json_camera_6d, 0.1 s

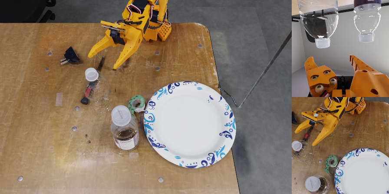R -80 -77 483, -37 89 -27, 92 32 -22, 58. Camera 601, 0 -45 -89
{"arm": {"position": [-0.080, -0.077, 0.483], "rotation": [0.114, 0.330, 0.937, 0.921, 0.319, -0.225], "gripper": 0.058}}

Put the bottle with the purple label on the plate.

{"arm": {"position": [-0.061, -0.063, 0.464], "rotation": [0.108, 0.316, 0.943, 0.945, 0.262, -0.196], "gripper": 0.058}}
